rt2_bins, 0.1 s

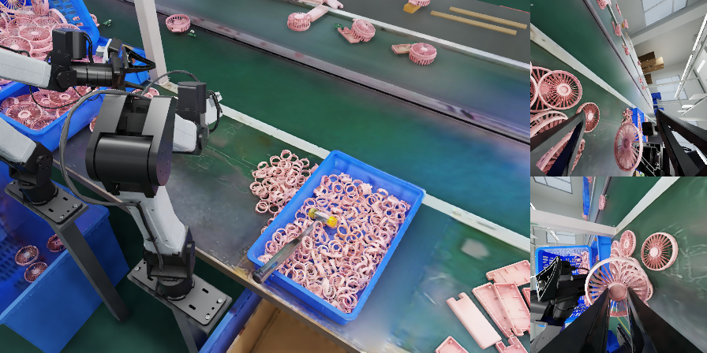R 303 45 133, 44 79 -43, -4 -46 -89, 25. L 351 177 164, 79 -52 -33, 7 -46 89, 97. Camera -215 -559 775, 55 36 -75, 55 -84 0

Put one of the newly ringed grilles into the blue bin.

0 128 120 129 141 123 131 219 128 119 127 116 129 121 0
